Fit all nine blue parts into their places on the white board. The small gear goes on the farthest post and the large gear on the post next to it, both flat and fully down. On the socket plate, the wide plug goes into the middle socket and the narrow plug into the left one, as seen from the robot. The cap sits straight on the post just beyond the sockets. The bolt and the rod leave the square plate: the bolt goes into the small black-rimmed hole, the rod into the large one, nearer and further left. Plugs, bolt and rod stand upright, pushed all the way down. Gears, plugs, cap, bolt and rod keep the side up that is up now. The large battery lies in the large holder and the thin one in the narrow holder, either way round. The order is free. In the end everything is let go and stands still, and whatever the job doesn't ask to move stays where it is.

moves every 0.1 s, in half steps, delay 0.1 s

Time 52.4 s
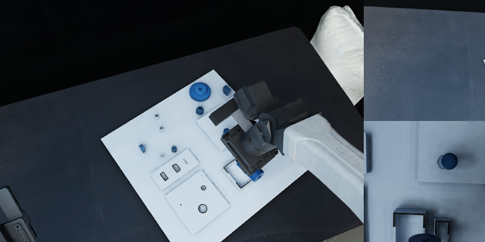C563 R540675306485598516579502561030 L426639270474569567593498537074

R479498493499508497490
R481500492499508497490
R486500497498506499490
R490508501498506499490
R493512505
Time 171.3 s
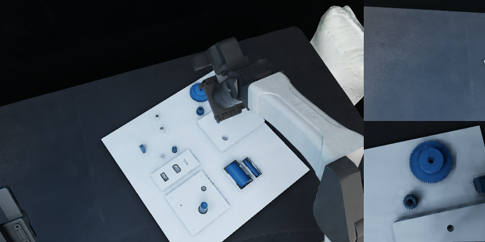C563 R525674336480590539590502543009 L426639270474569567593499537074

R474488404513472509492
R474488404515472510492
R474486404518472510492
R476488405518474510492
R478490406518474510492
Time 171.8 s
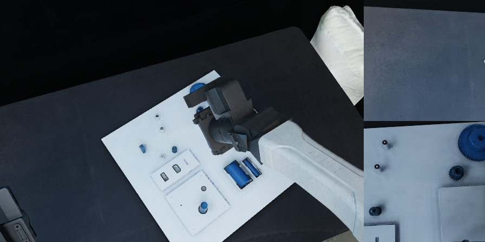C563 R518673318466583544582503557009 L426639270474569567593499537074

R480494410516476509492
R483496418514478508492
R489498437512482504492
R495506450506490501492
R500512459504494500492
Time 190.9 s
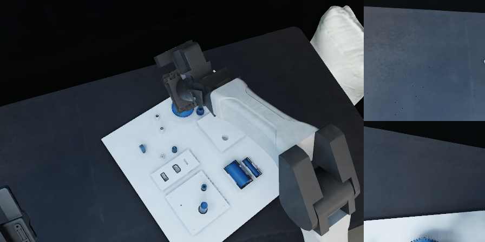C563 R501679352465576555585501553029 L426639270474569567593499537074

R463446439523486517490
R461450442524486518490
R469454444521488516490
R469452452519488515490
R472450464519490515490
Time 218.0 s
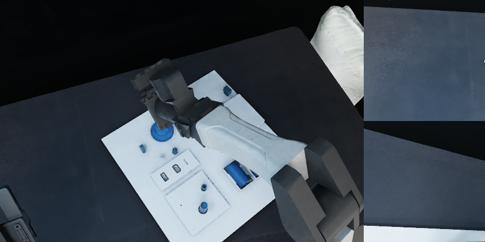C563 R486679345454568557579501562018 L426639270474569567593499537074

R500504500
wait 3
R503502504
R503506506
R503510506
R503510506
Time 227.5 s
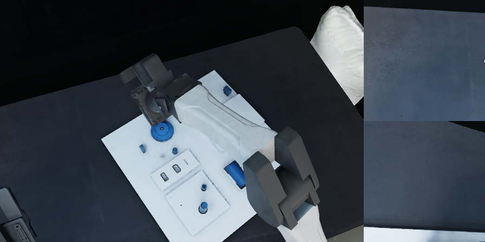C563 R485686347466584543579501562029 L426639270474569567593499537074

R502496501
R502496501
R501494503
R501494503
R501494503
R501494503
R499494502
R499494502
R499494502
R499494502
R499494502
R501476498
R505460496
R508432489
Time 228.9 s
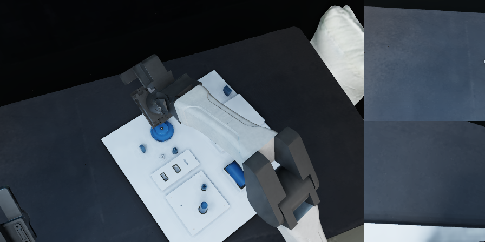C563 R486686346467585542579501562029 L426639270474569567593499537074

R512406482
R525412459496498498500
R528432449496498495500
R524460452494496494500
R529482438489496492500
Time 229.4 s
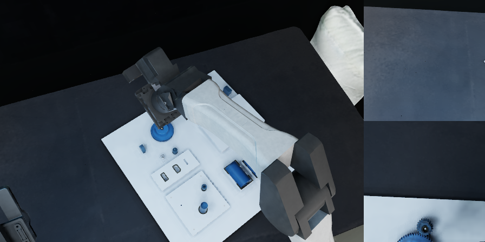C563 R492676338471588536578501562030 L426639270474569567593499537074

R533492431488496489500
R533490431489496492500
R525482441492496493500
R520478450494496494500
R517480457495496497500
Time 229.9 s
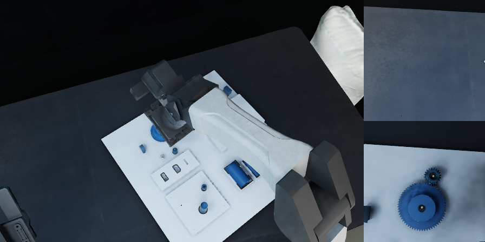C563 R500677325478594526577500564030 L426639270474569567593499537074

R513484464496498498500
R512486470498498499500
R505486478
R503486481500498500500
R503484481500498500500
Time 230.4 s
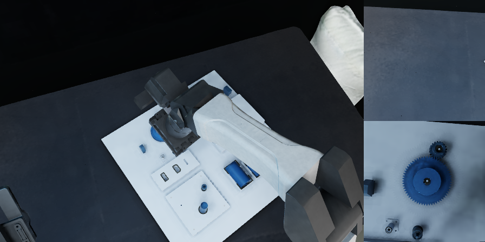C563 R502677320481595523576500564030 L426639270474569567593499537074

R504486480498498499500
R506484481
R504486480499498502500
R502486483
R499486488
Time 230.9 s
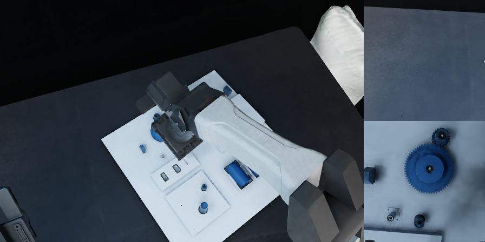C563 R504677317482596520576500565030 L426639270474569567593499537074

R495486493
R495486493
R495486493
R495486493
R496488495
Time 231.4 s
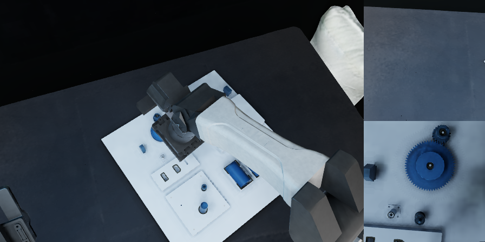C563 R504676316482596520576501565030 L426639270474569567593499537074

R496492498
hold
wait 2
R493514508
R484528517501500498500
R478540524
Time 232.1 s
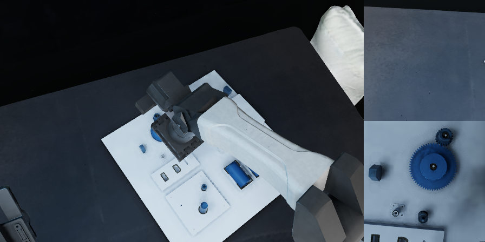C563 R504675316480596521576501565030 L426639270474569567593499537074

R473550529
R476552528
R477542531
R477532531
R477524531
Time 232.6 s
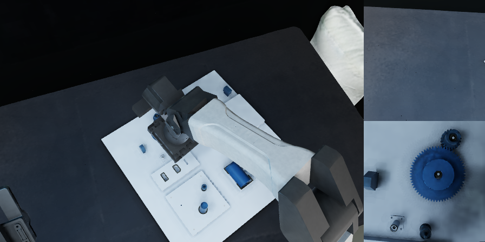C563 R501681318481596520575501566030 L426639270474569567593499537074

R480526528
R480528528
R481526526
R481526526
R480526528
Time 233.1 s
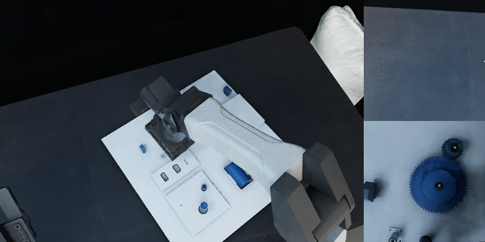C563 R500683319481596520575501566030 L426639270474569567593499537074

R481526526
R485524524
R487520520
R487518520
R487516520
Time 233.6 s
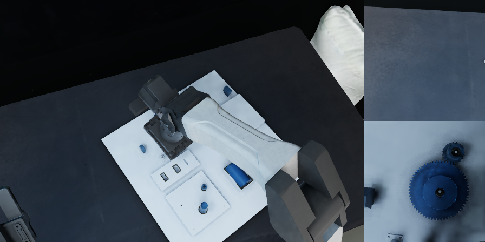C563 R499684320481596520575501566030 L426639270474569567593499537074

R487518520
R493516512
R496510507
R497502505
R497498505
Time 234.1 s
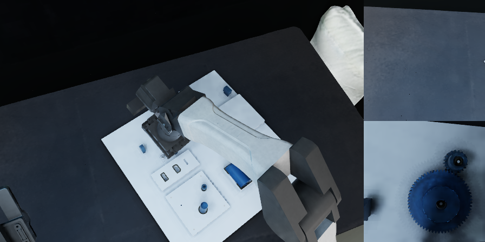C563 R497687322481596520575501566030 L426639270474569567593499537074

hold
hold
hold
hold
R503502499501502498470
R501500498500500500470
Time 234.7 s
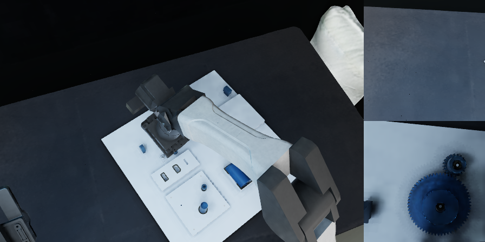C563 R497686322481596521575501566015 L426639270474569567593499537074

R501500498500500500485
R501500498500500500491
R501500498500500500491
R501500498500500500491
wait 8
R503496499
R503492499
R501484498
R500478500
R498468504
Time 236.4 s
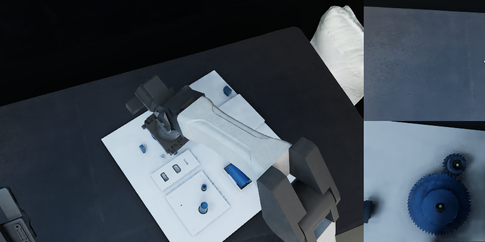C563 R498686322482596520575501566010 L426639270474569567593499537074

R493458508
R488452514
R488450514
R491454513
R492456511
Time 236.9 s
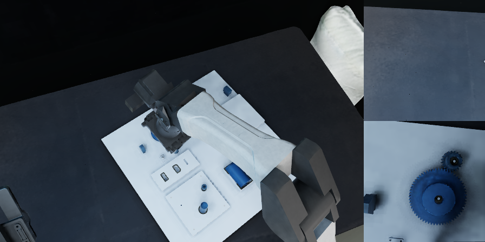C563 R498681322483597519575501566010 L426639270474569567593499537074

R488456498504500505491
R484454483506500506491
R482458479515498515491
R483458477523494524491
R495462472527494526491
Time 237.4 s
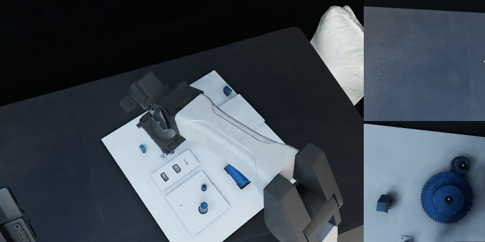C563 R494679320476594525574501567010 L426639270474569567593499537074

R501470469527492526491
R501482469523492521491
R502490471520492518491
R500498484510494507491
R501502494
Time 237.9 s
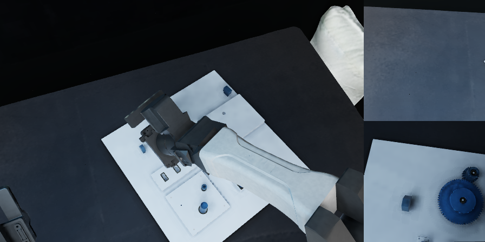C563 R492678315461584538571501570010 L426639270474569567593499537074

R497500505499498497491
R499502506
R495506509497498496491
R491508513
R487508516497498496491
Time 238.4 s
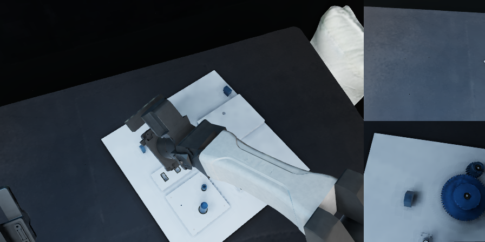C563 R492680315463585536571501570010 L426639270474569567593499537074

R487504516
R488496514
R491492513
R492490511
R492492511
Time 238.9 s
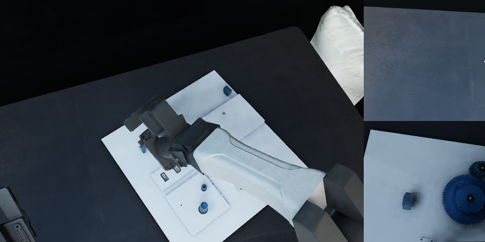C563 R492681315464586535571501570010 L426639270474569567593499537074

R494492511
R493492510
R495494509
R497496505
hold
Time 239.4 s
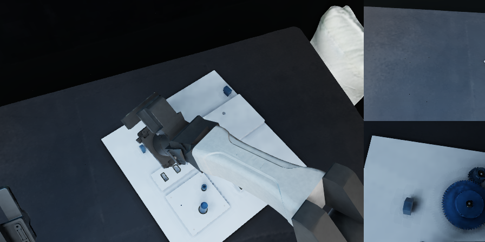C563 R491680316463586536571501571010 L426639270474569567593499537074

hold
hold
R500504504
R501506507
R499510506
R497510505
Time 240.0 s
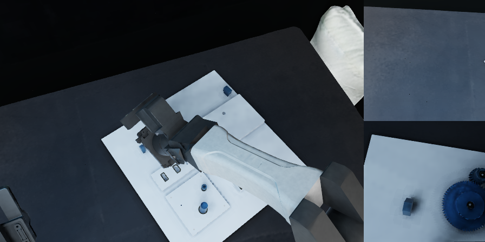C563 R491681317464586535570500571010 L426639270474569567593499537074

R496508507
R495508509
R498504508
R499504506
R500504504
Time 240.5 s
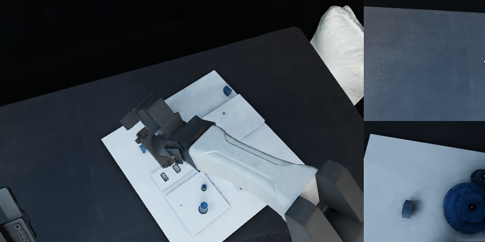C563 R490682317464586535570500571010 L426639270474569567593499537074

R500504504
R500504504
R500504504
R501504503
R502504501
R503504499
R503504499
R503504499
R503504499
R503504499
R503502499
R503504499
R503504499
R501504498
R501504498497500496491
R498506499
R497504501
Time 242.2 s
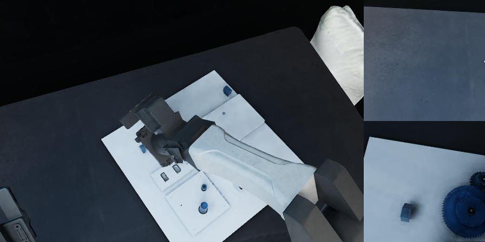C563 R490683318463586535570501571010 L426639270474569567593499537074

R497502501
R497502501
R496502503
R495504502497500496491
R495504502494500494491
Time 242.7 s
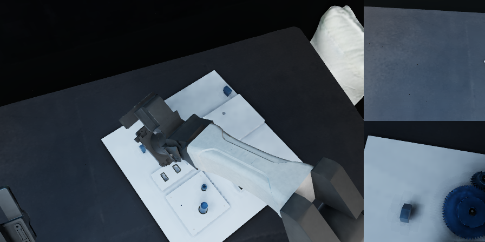C563 R490683318464587534570501571010 L426639270474569567593499537074

R495504502491500491491
R495502502491500491491
R496502503491500491491
R496502503490500490491
R496502503490500490491
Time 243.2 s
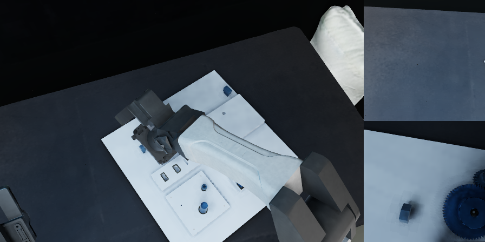C563 R490683318471591528570500571010 L426639270474569567593499537074

R496502503490500490491
R497502501491500491491
R497502501491500491491
R497502501490500490491
R497502501493500492491
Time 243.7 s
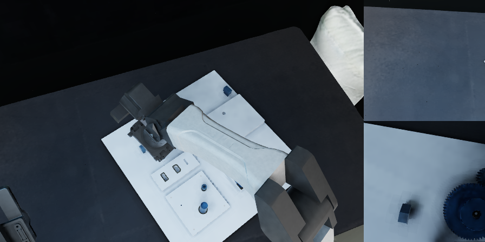C563 R489684318478595521570500571010 L426639270474569567593499537074

R497502501
hold
hold
hold
hold
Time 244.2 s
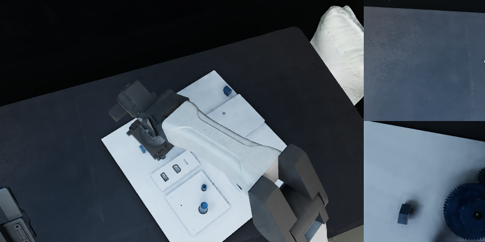C563 R489684318480596519570500571010 L426639270474569567593499537074

hold
hold
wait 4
R498502499500500500529
R498502499500500500529
R498500499500500500525
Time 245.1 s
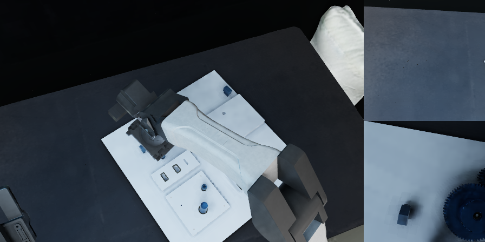C563 R490685318481596518570500571035 L426639270474569567593499537074

R497490501
R496482503
R498482504
R498482504
R496482503
R496482503
R496482503
R498484504
R496484503
R496484503
R497488501
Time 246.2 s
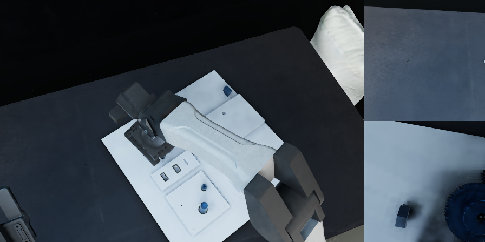C563 R490685318481596519570500571039 L426639270474569567593499537074

R499494502
hold
hold
hold
R501484498
R504468497
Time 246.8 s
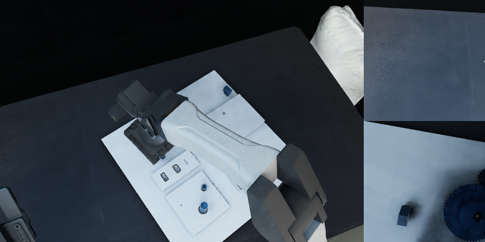C563 R489684318480596519570500571039 L426639270474569567593499537074

R498442495502502501500
R495426493
R483440493510512510500
R473462495518518517500
R481490490513516509500
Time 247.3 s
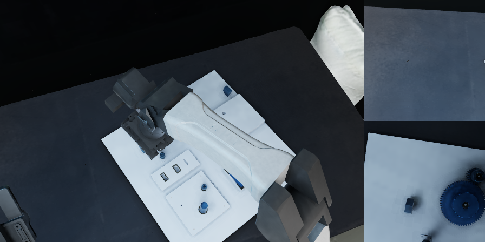C563 R486670319474593527573501568039 L426639270474569567593499537074

R499518477503516499492
R502536480500516496492
R502540480502518496500
R502530480503516499500
R500522479504516500500
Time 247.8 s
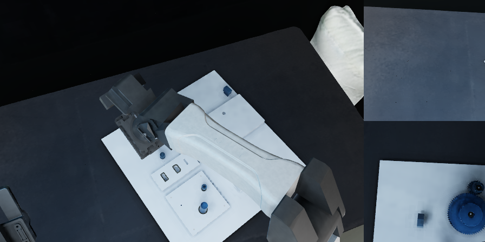C563 R482670317472590534579502561031 L426639270474569567593499537074

R501518482504514500500
R506522485502512496500
R512526486498508495500
R515528490498504492500
R515526490496502491500
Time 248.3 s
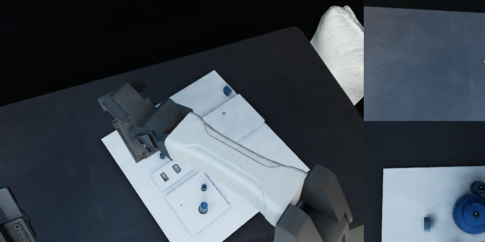C563 R481670317471587539583503556031 L426639270474569567593499537074

R515524490498500492500
R513524489497500494500
R513524489497500494500
R506514494
R501506498
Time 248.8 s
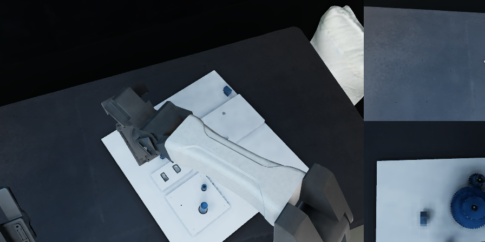C563 R483672315474589538583501556031 L426639270474569567593499537074

hold
hold
hold
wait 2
R493514510
R486526522
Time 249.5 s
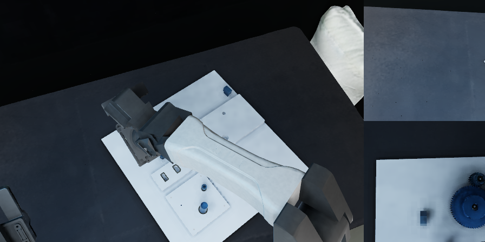C563 R482672316474589538583501556031 L426639270474569567593499537074

R481540531
R478552536
R480548532
R483540532
R482528533
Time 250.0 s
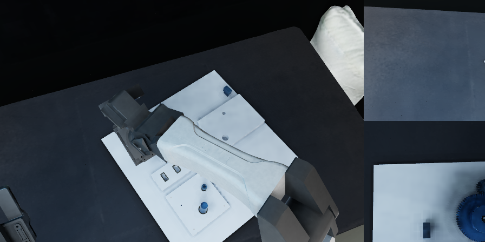C563 R480679318474589537583500556031 L426639270474569567593499537074

R481524535
R487526532
R490528531
R492526527
R489526528
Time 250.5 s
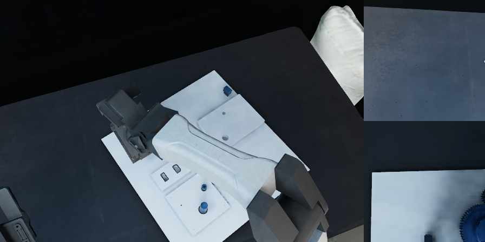C563 R478681320474589538583500556031 L426639270474569567593499537074

R489526528
R489526528
R494524524
R495520522
R494516519
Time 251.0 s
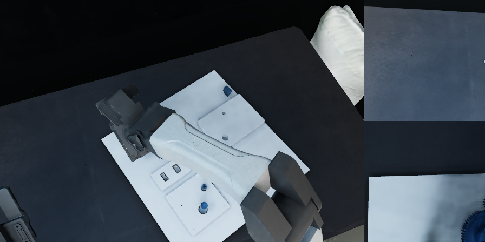C563 R477682322474589538583500556031 L426639270474569567593499537074

R494516519
R494516519
R494518519
R499516515
R499510506
R496502503
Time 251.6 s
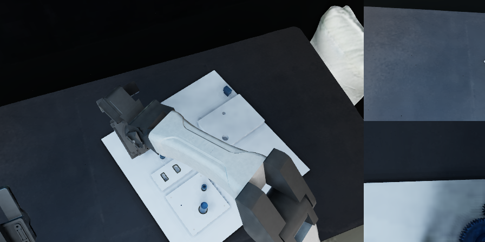C563 R477685324475589538583500555031 L426639270474569567593499537074

R496498500
hold
hold
hold
R501502498498502499470
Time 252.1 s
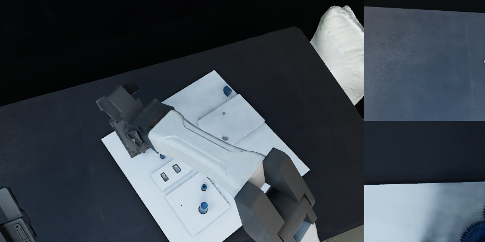C563 R476684325474589538583500556031 L426639270474569567593499537074

R501502498498502499470
R501500498498502499486
R501500498498500499495
R501500498500500500495
R500500500500500500495
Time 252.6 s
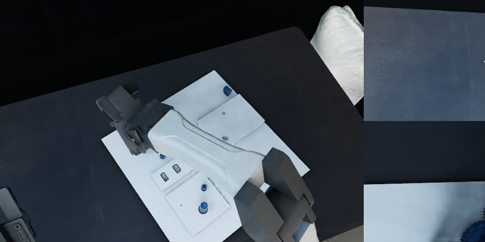C563 R476684325474589538583500556006 L426639270474569567593499537074

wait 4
R501496498
R500492500
R500486500
R497478501
R495472504
R495468504
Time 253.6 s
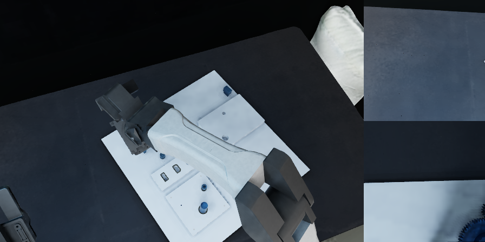C563 R477682324475589537583500556006 L426639270474569567593499537074

R494468503
R495468504
R495470504
R495474504
R507478488
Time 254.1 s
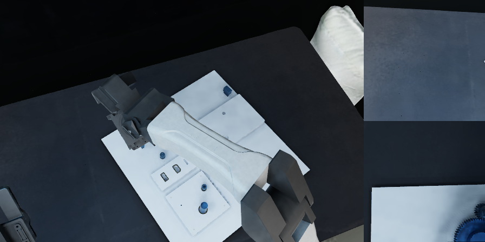C563 R476675325474589538583500556006 L426639270474569567593499537074

R515476472
R526480464501498514495
R530474466503496529495
R533462456503494540495
R538460455503492545495
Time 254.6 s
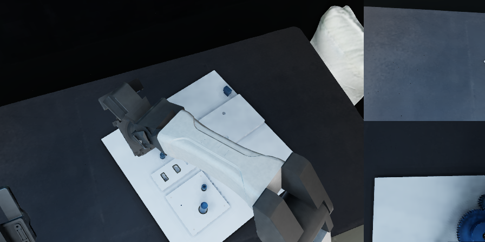C563 R478677321464585539581508557006 L426639270474569567593499537074

R542470448500490546495
R540482442499488545495
R536490442496488541495
R532492445495488538495
R531496446495492527495
